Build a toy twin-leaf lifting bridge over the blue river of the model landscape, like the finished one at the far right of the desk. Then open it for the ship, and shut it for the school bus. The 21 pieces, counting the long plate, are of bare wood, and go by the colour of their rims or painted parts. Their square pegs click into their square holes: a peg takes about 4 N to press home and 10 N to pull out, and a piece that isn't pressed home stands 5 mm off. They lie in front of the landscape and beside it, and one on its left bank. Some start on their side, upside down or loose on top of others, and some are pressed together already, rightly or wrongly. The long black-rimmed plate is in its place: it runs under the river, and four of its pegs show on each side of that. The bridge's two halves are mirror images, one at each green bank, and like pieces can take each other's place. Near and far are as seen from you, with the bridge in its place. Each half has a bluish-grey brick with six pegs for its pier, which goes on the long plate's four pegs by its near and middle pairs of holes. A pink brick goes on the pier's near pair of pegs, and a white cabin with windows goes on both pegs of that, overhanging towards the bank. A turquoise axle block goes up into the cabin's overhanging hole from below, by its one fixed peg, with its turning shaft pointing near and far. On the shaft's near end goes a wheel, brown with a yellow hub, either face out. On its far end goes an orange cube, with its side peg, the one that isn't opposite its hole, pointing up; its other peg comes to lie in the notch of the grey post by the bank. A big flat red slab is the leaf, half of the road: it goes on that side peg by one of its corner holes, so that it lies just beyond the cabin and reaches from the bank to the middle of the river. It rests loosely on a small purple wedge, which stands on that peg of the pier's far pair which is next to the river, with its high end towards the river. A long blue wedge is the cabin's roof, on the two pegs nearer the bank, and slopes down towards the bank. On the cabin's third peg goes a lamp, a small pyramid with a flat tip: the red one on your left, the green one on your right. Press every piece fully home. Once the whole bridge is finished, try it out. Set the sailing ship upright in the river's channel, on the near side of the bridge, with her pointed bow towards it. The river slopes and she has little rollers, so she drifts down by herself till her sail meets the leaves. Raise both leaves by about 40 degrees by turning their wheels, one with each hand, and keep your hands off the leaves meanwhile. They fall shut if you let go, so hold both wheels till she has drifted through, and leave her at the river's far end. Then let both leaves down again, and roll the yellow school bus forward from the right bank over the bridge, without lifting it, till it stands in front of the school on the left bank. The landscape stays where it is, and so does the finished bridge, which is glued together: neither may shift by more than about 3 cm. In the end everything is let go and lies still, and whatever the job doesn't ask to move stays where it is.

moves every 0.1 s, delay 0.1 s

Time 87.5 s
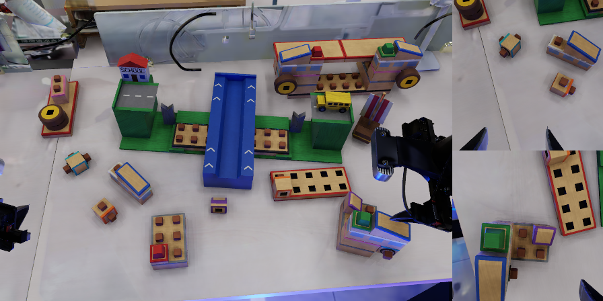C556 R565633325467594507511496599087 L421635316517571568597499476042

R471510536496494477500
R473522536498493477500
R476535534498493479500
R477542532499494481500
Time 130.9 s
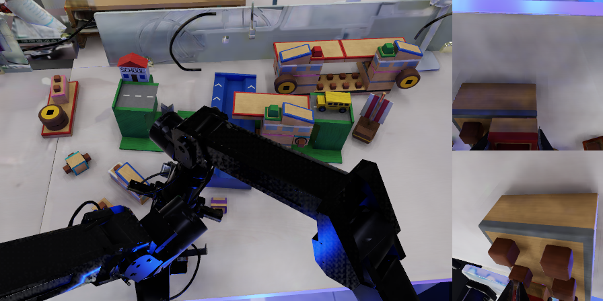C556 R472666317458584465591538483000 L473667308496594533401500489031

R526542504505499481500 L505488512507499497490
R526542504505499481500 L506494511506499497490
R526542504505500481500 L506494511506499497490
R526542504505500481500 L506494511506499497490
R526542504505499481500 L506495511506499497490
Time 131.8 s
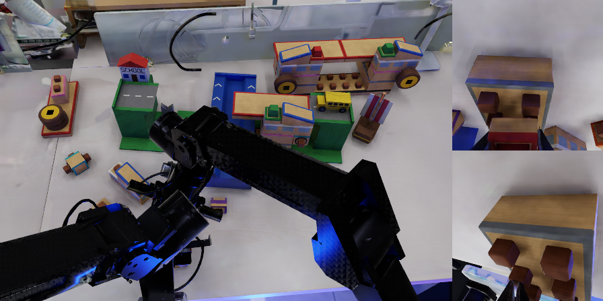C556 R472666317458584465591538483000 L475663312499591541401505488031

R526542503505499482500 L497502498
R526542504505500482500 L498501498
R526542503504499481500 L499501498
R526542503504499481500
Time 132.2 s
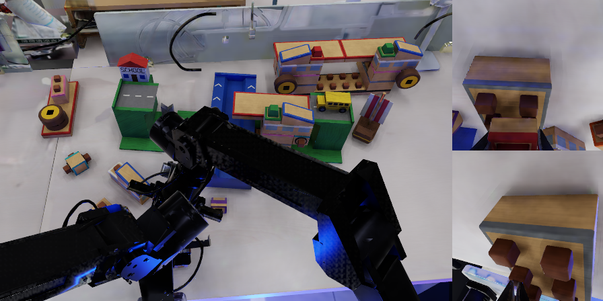C556 R472666317458584465591538483000 L475663312499591541401504488031

R526542503504500481500
R526542503505499481500
R526542504505499481500
R526542504505499481500
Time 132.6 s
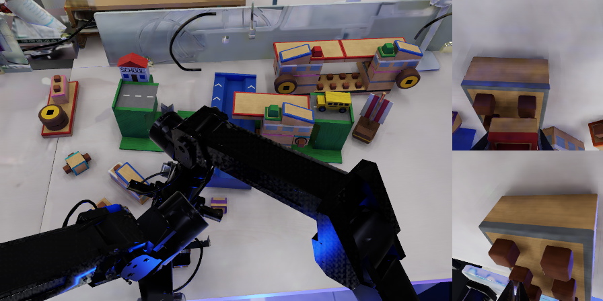C556 R472666317458584465591538483000 L474664312498591540401503488031

R526542503504499481500
R520532503504499486500 L498497498498500501490
R513521503504499490500 L496494496497500501490
R508512502504499494500 L496491495496501501490
R503504501503499497500 L495491494496501501490
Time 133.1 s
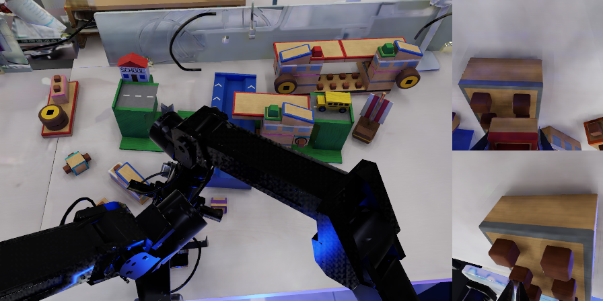C556 R472666317458584465591538483000 L473662311497592538401502488031

R501498500503499498500 L496492494496501501490
R500492500502499499500 L497493495496501502490
R502484501 L499496498
R504477502
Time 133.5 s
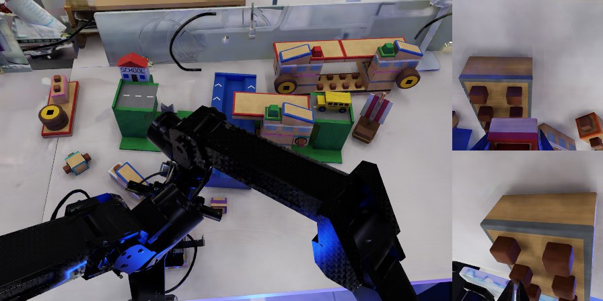C556 R472664317460585466592537484000 L472659309496594534401500488031

R504483502
R503491501
R501496500
R501497500
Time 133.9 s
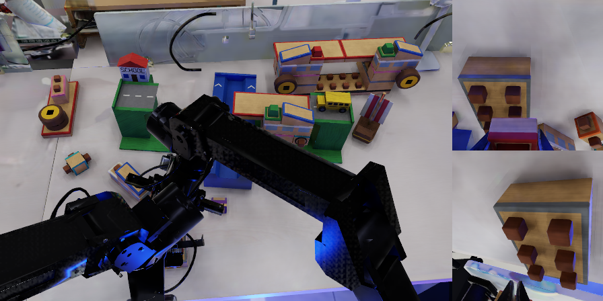C556 R473660317460585466592537484000 L472659309496594533401500489031

R500496501
R500497501
R500498500
hold
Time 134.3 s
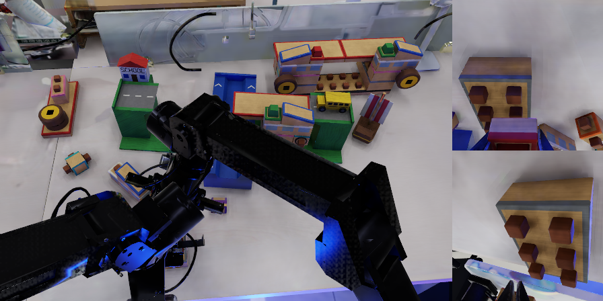C556 R473660317460585466592537485000 L472659309496594533401500489031

hold
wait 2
R507493505501500499540 L498492499500497499490
R514486510503500497540 L496484498500495498490
R526490517508499491539 L490476494498485495490
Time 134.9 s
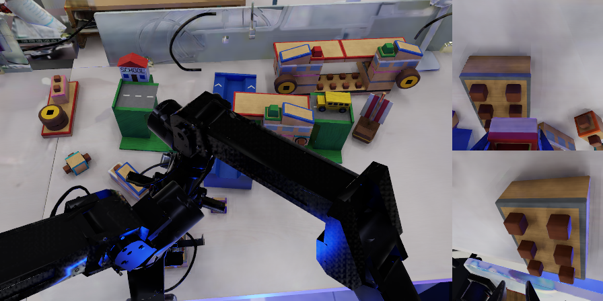C556 R474658318460586467592537485021 L472657309496594533401500488031

R534498522513498485520 L484473490496476493490
R540504525516497480507 L479474489494467491490
R541505526517496479500 L478476491493462491490
R540505526517497480500 L479479494493458490490
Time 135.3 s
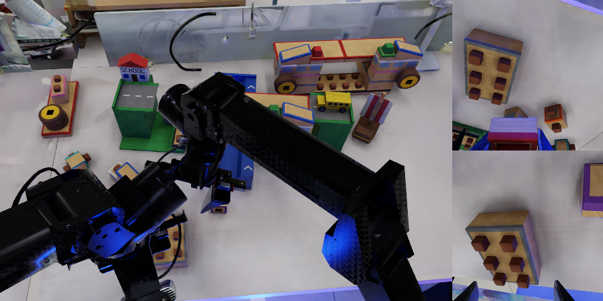C556 R488657328481597484598518494050 L465646306494596527413508452031

R537506525516497481500 L480481496493456490490
R526510518511498487500 L482484498493455490490
R516514512507499492500 L483485500493454491490
R507509507504500496500 L485489503492454492490
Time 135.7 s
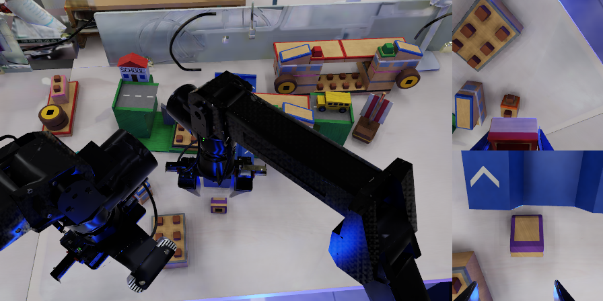C556 R498660334497600497600503498051 L459639306495598518448512416031

R502502504 L486491505492453492490
R501500502 L487494507492453493490
L488495509492453494490
L490497511492453495490
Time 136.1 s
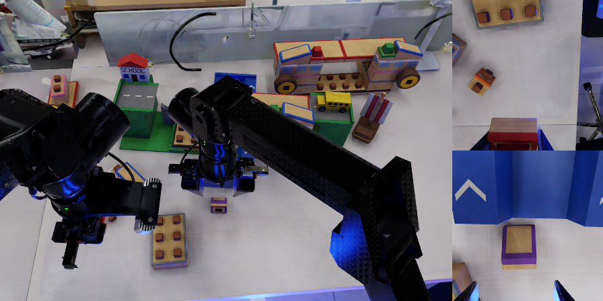C556 R499662336499600500600501499051 L452635310497600505513505401031

L491499512492453496490
L492502514492453496490
L493504516492453497490
L495506519492453498490
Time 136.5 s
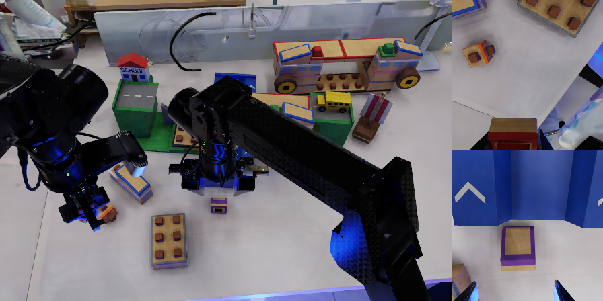C556 R499662336500600500600500499051 L448636317502600495567495425031

L496507520491454498490
L496509522491455498490
L497511522491455499490
L498513524490456500490
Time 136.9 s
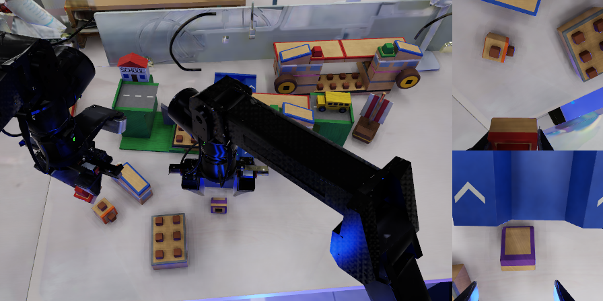C556 R499662336500600500600500499051 L446639325508599488594489468031

L499514525490457500490
L500516526489458501490
L501517526489459501490
L502520528489460501490
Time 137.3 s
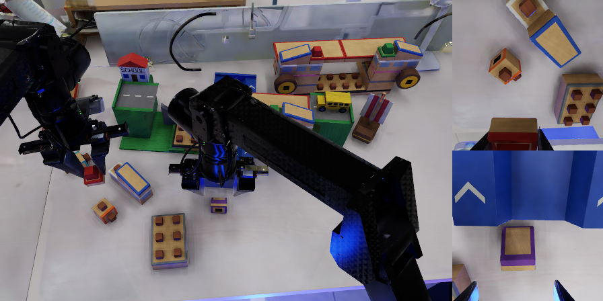C556 R499662336500600500600500499051 L445646337517597482595489528031

L502521529489461501490
L504523529489465501490
L505523528490469501490
L505521520492478501490
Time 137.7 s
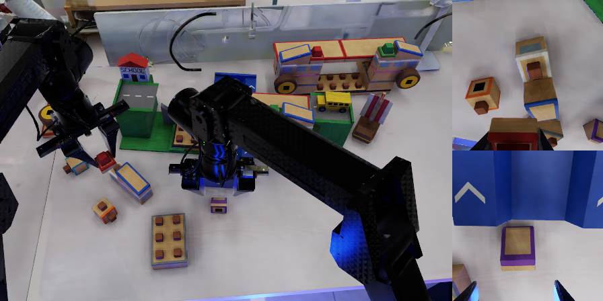C556 R499662336500600500600500499051 L446655349523595479577495564031

L503519512495486501490
L502510505497493500490
L501503502499496500490
hold
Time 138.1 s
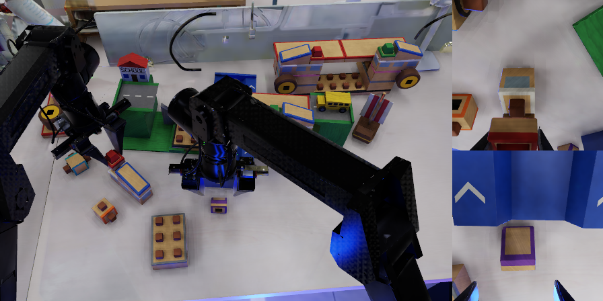C556 R499662336500600500600500499051 L446661353526594478566500576031

hold
hold
L500498499
L500498499
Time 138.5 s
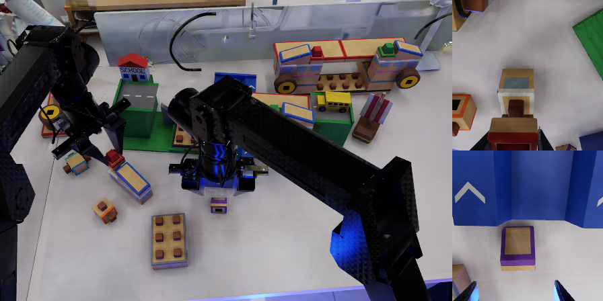C556 R499662336500600500600500499051 L446661353526594478565500576031

hold
hold
L502502498
L504505496
L503505498
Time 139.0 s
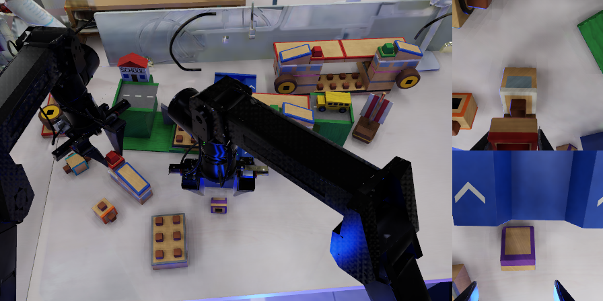C556 R499662336500600500600500499051 L446662352526594477564501577031

L502503501
L501502502
hold
hold
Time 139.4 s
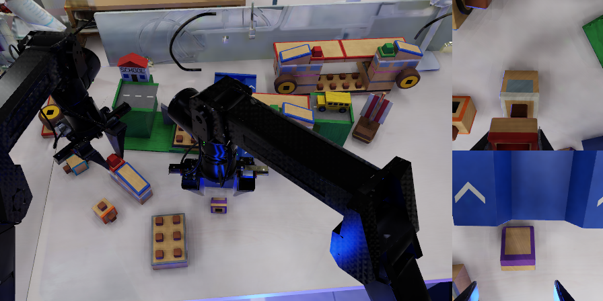C556 R499662336500600500600500499051 L447663352526594478564500577031

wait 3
L501500501
L501501501
L501502500
L501503501
L500503500
L500502500
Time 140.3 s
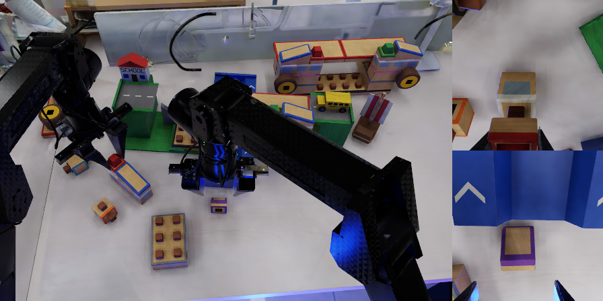C556 R499662336500600500600500499051 L447664352526594478564500577031

L500503500
L500502500
L500502500
L500502500
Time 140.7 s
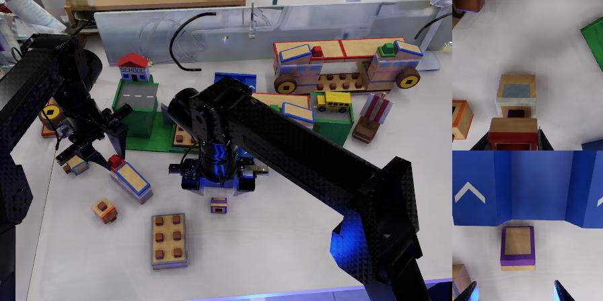C556 R499662336500600500600500499051 L447665352526594478564500577031

L500504500501499501490
L500504500
L499505501
L498507501500500502490
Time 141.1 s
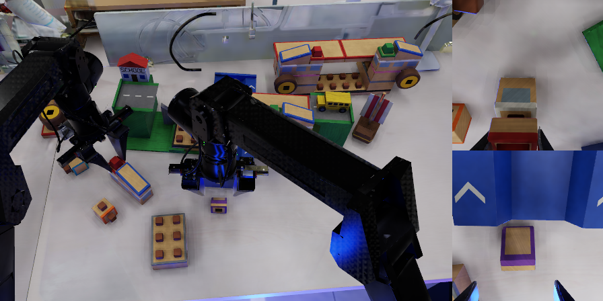C556 R499662336500600500600500499051 L447666352526594479564499577031

L497508501
L496510501
L496512500499501503490
L496512500499501503490
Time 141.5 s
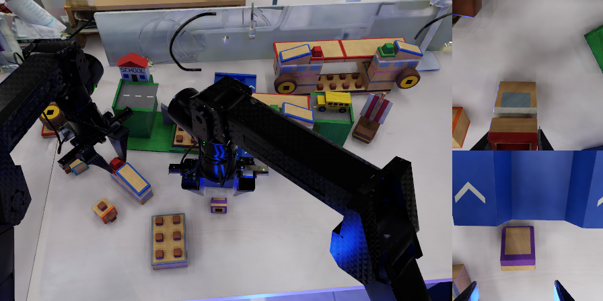C556 R499662336500600500600500499051 L447667352527594479563499577031

L495513500499501503490
L495515500498501504490
L494515500498501504490
L493517499498501505490
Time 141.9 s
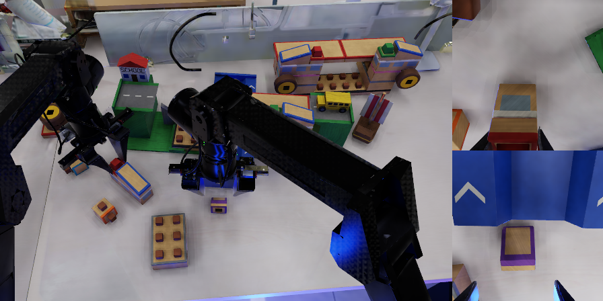C556 R499662336500600500600500499051 L447668352526594479564499577031

L500500500500500500490
hold
L500503500
L499503500
L499501500500500501524
L498500500500500501524
L498500500500500501519
hold
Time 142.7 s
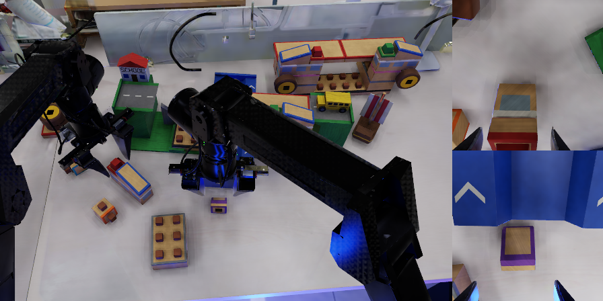C556 R499662336500600500600500499051 L447668352526594479564499577053

hold
hold
hold
hold
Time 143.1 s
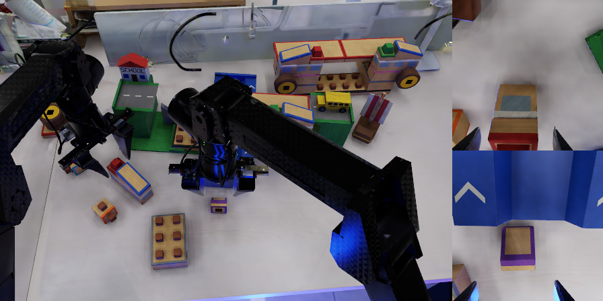C556 R499662336500600500600500499051 L447668352526594479564500577053

hold
hold
R500511500
R499522501
R498527502
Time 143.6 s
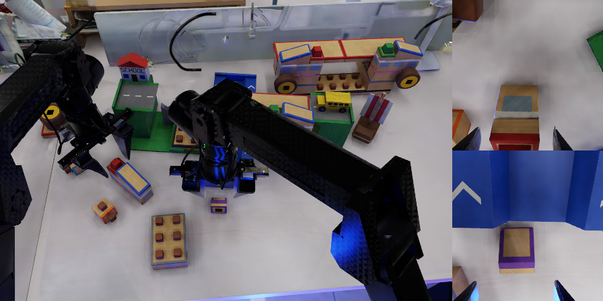C556 R499665335500600500600500499051 L447668352526594479564500577053

R498528502
R499525502
R499521502
R499512502
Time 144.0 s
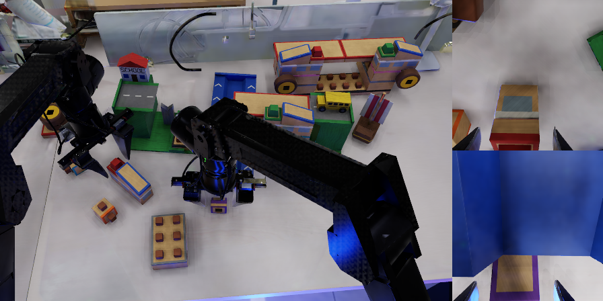C556 R499673336499600501600501499051 L447668352526594479564500577053

R500507501
R501504501
R501504500
R501503500
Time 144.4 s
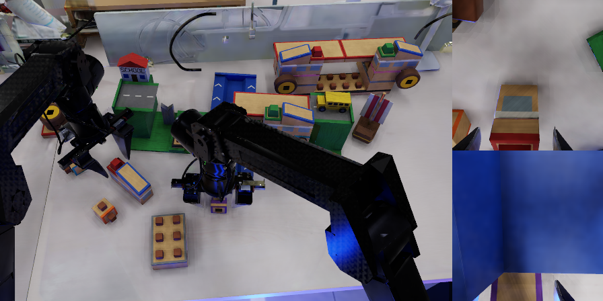C556 R499674336499600501600501499051 L447668352526594479564500577053

R501503500
R501503500
R500502500
hold
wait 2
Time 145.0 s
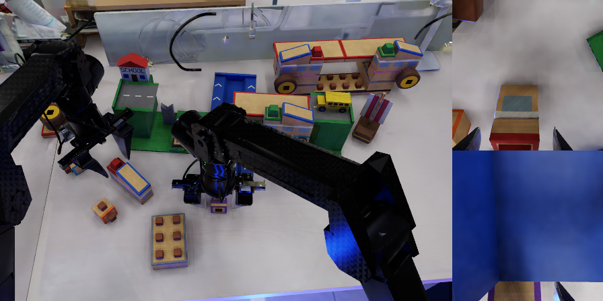C556 R499675336500600500600500499051 L447668352526594479564500577053

hold
R500500500500500500460
R500500500500500500460
R500500500500500500464
R500500500500500500470
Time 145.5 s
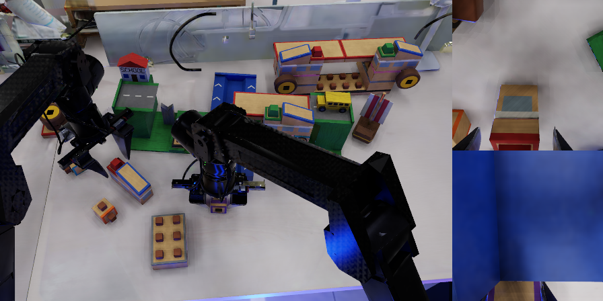C556 R499675336500600501600500499031 L447668352526594479564500577053

R500500500500500500470
R500500500500500500470
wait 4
R500491499500499500490 L498488502
R500481499500498500490 L496476503502501501500
R501479496500487500490 L487476513507505505500
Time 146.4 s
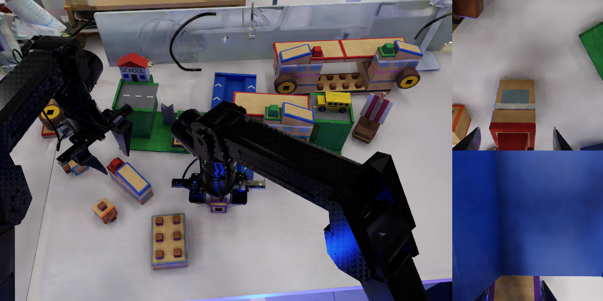C556 R499674336500600500600500499031 L447664353525595480564499577053

R503481494500475500490 L477481523513509509500
R503488491500462500490 L469488533518513512500
R504493490500454500490 L466493538519514513500
R503497489500449500490 L466497542521515514500
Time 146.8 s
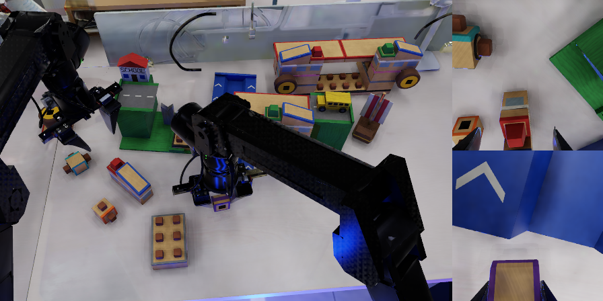C556 R500669334500600500595500532031 L438656362513599495572494569053

R502497490501448501490 L465498543522516514500
R502497491501447501490 L465498545523516514500
R502496491501447501490 L465496547525516515500
R503497491501448501490 L466498548525516515500
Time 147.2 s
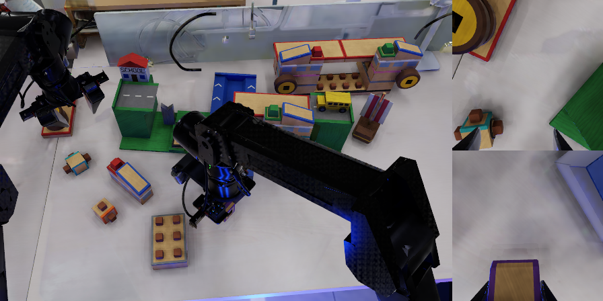C556 R502669330500600499556501583031 L425656376497598520585492553053

R503497491501448501490 L467498549526516515500
R502497491501447501490 L468499547525515514500
R502497490501447500490 L469499545524514513500
R502498490501447500490 L476499538520511511500
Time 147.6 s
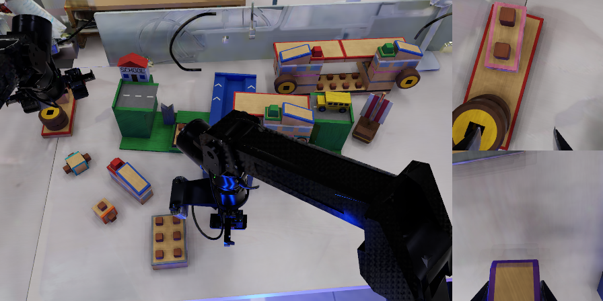C556 R504668326501600499494501600031 L412659391487587547594495534053

R503498490500448501490 L482499531516509509500
R503498491500448501490 L491497520510506505500
R502497490500447501490 L498498511505504502500
R502498489500447501490 L501500505503502501500
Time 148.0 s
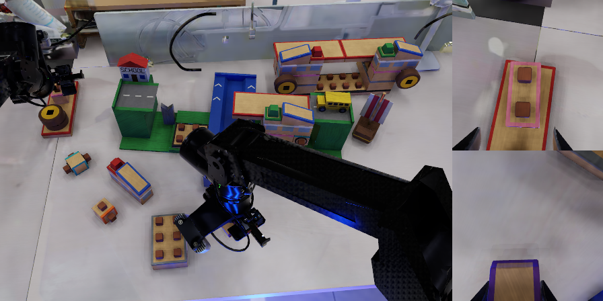C556 R506668323501600500435501576031 L405659399483578561596500526053

R502498489500447501490 L502501505
R502499490500451501490 L501500505
R502500490500454501490 L502498505
R501506492500467501490 L501499503
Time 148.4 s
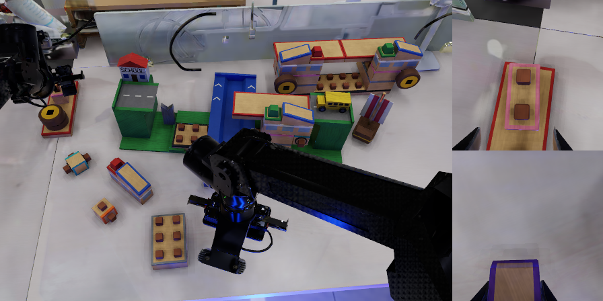C556 R507668319501600500403501523031 L405659399483577562597500526053

R500512495500479501490
R499509498500489501490
R498503499500495501490
R499501498
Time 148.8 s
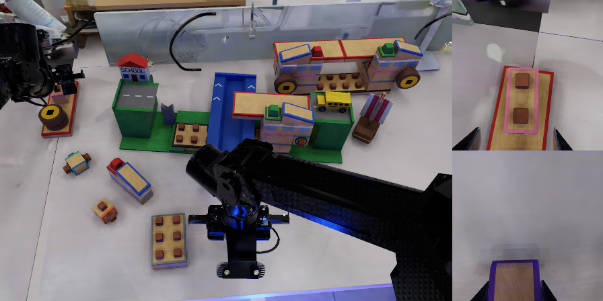C556 R507671318500600501400501498031 L405659400483576563597501525053

R500501497
R500501498
R500500498
hold
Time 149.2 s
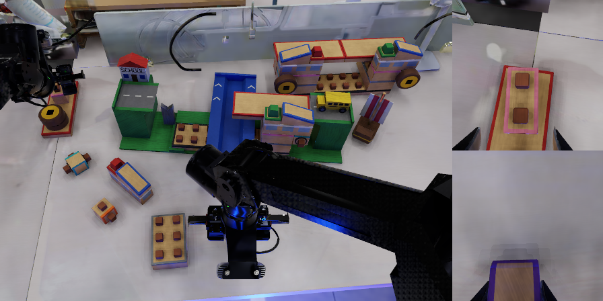C556 R507671318500600501400500497031 L405659400483576563597501525053

hold
hold
hold
hold
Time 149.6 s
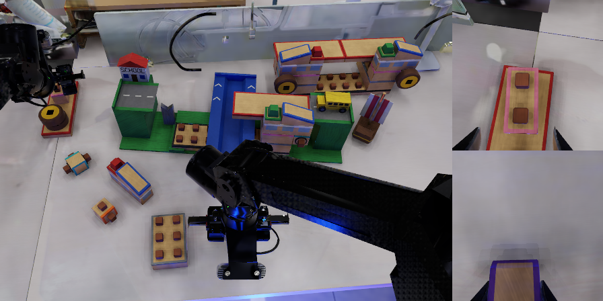C556 R507671317500600500400500497031 L405659400483576563597501525053

R499504500
R499508500499501500490
R499509501
R500509500
R501508501
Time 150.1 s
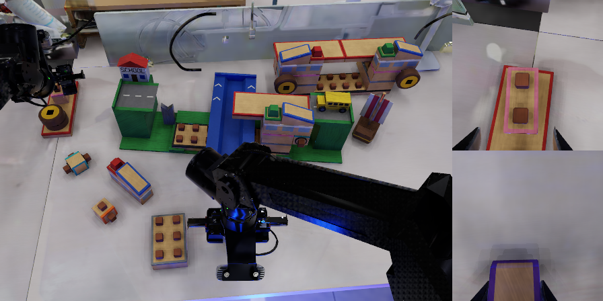C556 R507674317500600500400500497031 L405659400483576563597501525053

R501507501
R501505501
R501503500
R501502500
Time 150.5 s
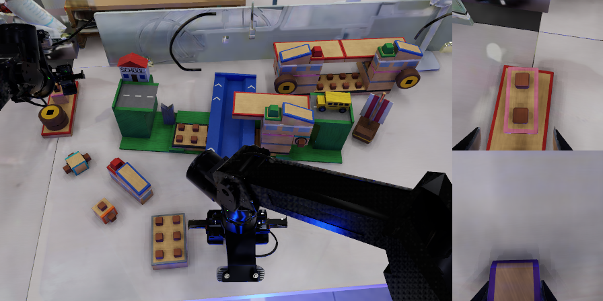C556 R507675317500600500400500497031 L405659400483576563597501525053

R501502501
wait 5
R500500500500500500524
R500500500500500500524
R500500500500500500519
hold
